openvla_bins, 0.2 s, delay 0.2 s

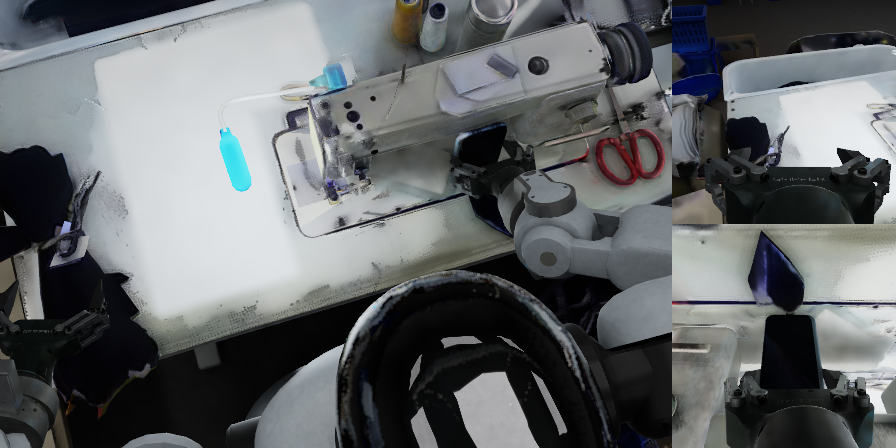R 205 -105 1328, -19 -40 90, -96 29 -7, 74. L -343 69 1142, 0 -64 77, 100 -1 0, 102. Camera 1359, 0 -23 -97

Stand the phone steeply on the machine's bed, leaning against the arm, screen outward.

127 126 126 128 128 128 146 128 128 128 128 128 128 255
